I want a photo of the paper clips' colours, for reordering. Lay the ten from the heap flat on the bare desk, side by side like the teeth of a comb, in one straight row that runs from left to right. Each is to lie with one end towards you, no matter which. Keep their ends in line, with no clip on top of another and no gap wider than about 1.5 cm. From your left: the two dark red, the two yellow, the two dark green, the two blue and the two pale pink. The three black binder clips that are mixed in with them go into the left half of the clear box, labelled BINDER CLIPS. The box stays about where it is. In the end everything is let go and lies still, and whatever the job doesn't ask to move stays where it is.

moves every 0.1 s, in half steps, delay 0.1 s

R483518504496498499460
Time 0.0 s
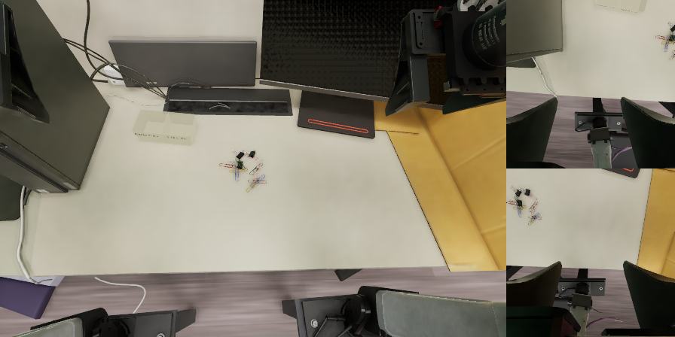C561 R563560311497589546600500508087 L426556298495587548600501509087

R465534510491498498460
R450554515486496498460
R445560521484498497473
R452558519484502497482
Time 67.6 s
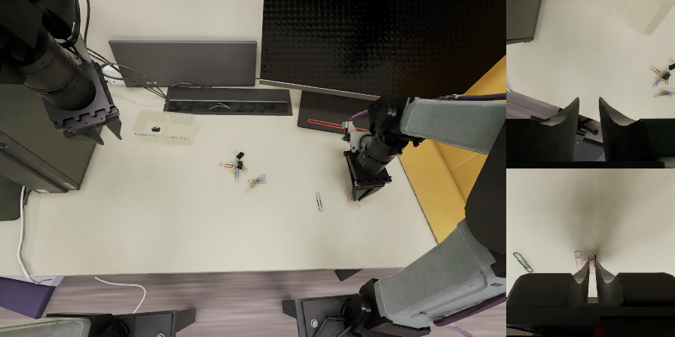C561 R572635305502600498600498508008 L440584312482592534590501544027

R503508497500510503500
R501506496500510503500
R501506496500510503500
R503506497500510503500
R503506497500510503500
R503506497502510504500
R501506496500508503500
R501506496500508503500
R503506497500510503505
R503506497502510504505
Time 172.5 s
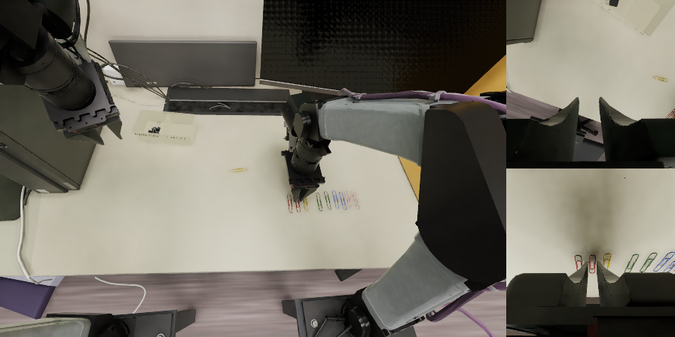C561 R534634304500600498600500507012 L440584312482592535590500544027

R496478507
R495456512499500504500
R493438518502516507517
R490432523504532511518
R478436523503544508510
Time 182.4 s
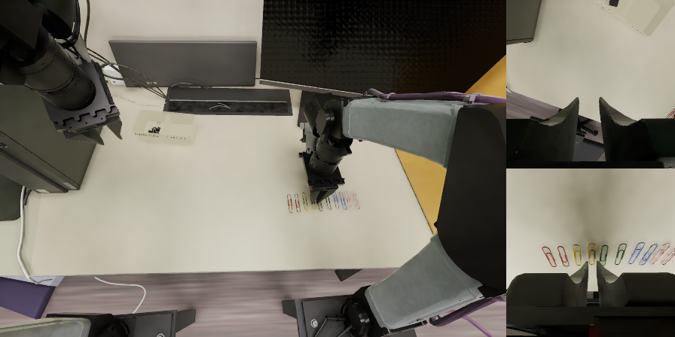C561 R544631302502600493600499507027 L440584312482592535590500544027

R518396500513500503522
R530412489516498503500
R527440487511498502500
R519462487507496501500
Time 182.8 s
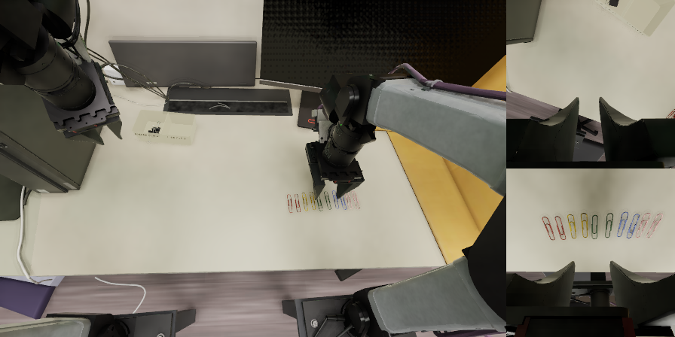C561 R548618300500600498600500506049 L440584312482592535590500544027

R512478486
R511480484
R511480481
R509480484
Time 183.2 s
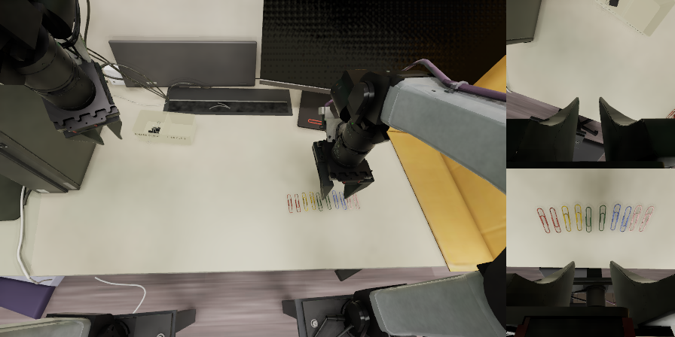C561 R550616298500600498600500507049 L440584312482592535590500544027

R506482487
R504486493
R502488491
R501488493
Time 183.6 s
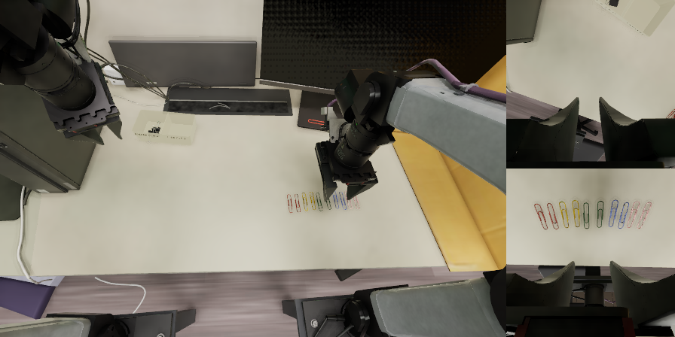C561 R551615298500600498600500508049 L440584312482592535590500544027

R501488493
R501488493
R501488493
R501488493
R501488493
R501488493
R501490496
R501494498
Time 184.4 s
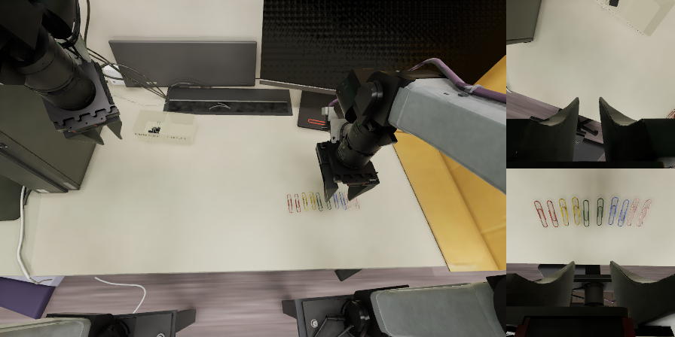C561 R551614297500600499600500508049 L440584312482592535590500544027

hold
hold
hold
hold
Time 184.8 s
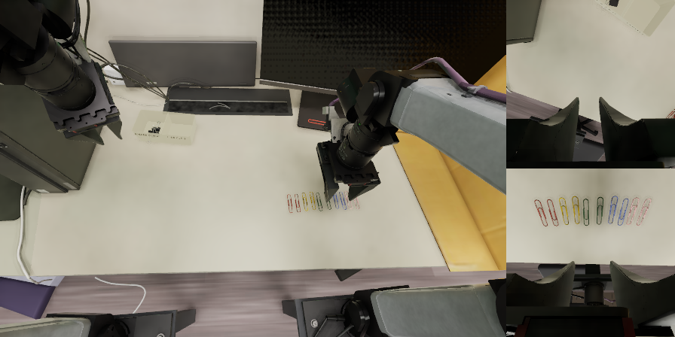C561 R551614297500600499600500508049 L440584312482592535590500544027

hold
hold
hold
hold
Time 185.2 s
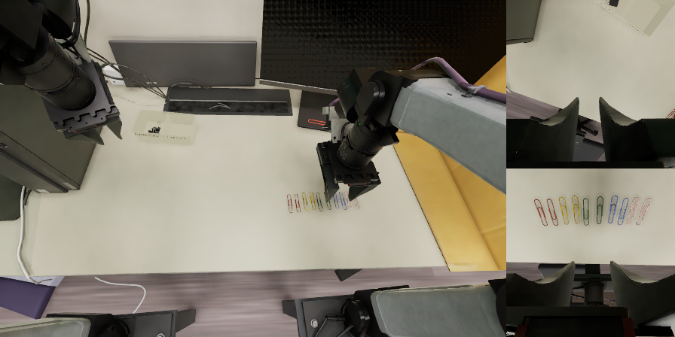C561 R551614297500600499600500508049 L440584312482592535590500544027

hold
hold
hold
hold
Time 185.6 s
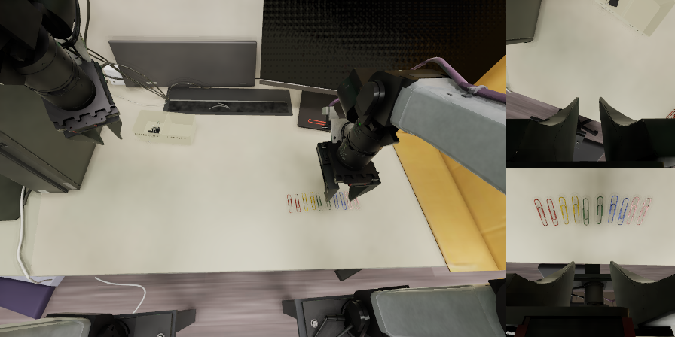C561 R551614297500600499600500508049 L440584312482592535590500544027

done
